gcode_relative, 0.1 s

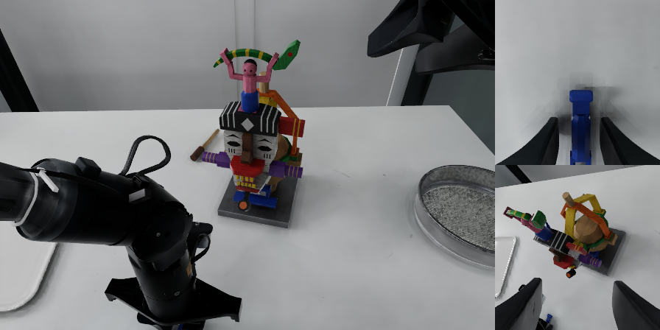R 295 -164 352, 62 42 -66, 18 -90 -40, 50. L 205 71 16, -2 -1 -100, -17 -98 1, 31. Camera -2 -21 470, 76 1 -65, 0 -100 -1

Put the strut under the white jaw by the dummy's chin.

T2 G91 G1 X0.0 Y0.0 Z0.0 A0.0 B0.0 C0.0 S30.5
